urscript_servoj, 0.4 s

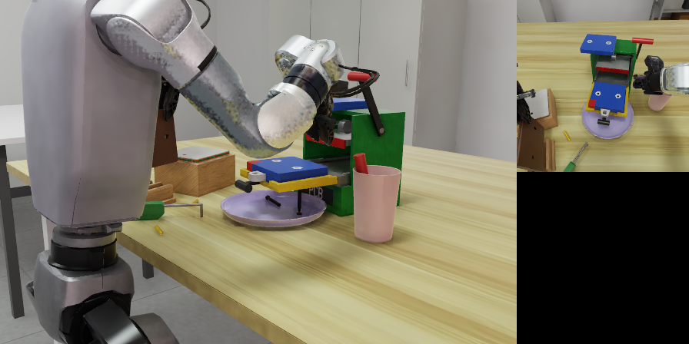R joints -45 -17 -3 2 112 80 -83, 352 -79 154, 58 26 -77, -14 96 23, 21. L joints -101 69 -125 35 -46 -85 -92, 217 222 176, -34 -18 -92, 27 -96 8, 9. Camera -265 -676 291, 61 76 -22, 78 -62 0
servoj([-0.7914, -0.2970, -0.0542, 0.0345, 1.9564, 1.3976, -1.4438]) # right
rq_move(192) # right
servoj([-1.7647, 1.2043, -2.1825, 0.6133, -0.8101, -1.4879, -1.6016]) # left
rq_move(227) # left

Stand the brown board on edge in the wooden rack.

rq_move(195) # right
servoj([-1.7388, 1.1500, -2.2232, 0.6587, -0.6007, -1.4801, -1.3982]) # left
rq_move(255) # left
